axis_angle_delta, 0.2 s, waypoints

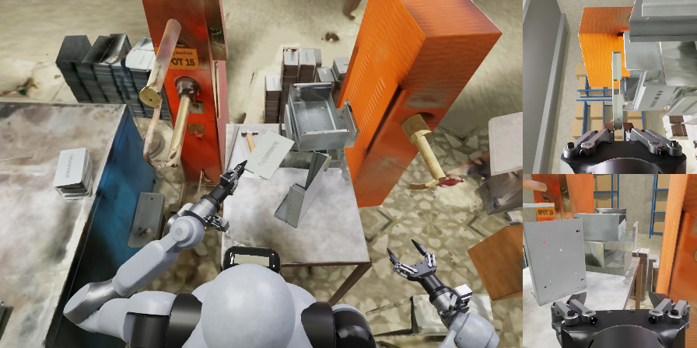R 298 -453 216, 90 35 -26, 36 -93 0, 90. L 509 59 329, 86 -51 0, -1 -1 -100, 11. Camera -100 -20 1181, 56 2 -83, 5 -100 1

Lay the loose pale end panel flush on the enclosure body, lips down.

left position: -1.2 -5.8 0.8; rotation: -0.37 -0.72 -0.59 0.4; gripper: 0.0
